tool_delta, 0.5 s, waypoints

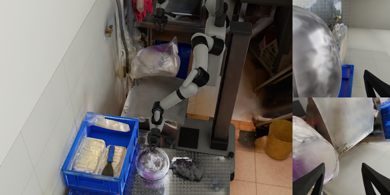R 88 1320 2056, -4 75 -66, -49 -59 -64, 53. L 31 1501 1175, -15 18 -97, -2 -98 -18, 64. Base. Camera 1627, 0 69 73, 100 0 0

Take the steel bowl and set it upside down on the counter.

R500500500500500500501 L500474487523500500515 B500500500
